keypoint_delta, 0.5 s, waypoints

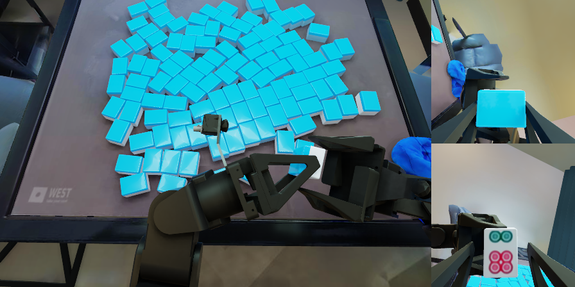R 123 288 87, -86 -50 11, 26 -25 93, 64. L 109 287 86, 94 -14 32, -6 -97 -25, 50. Camera 485, -1 93 37, 100 1 0

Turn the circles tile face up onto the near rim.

R499501500509490537488510465 L500500500501510503499490497
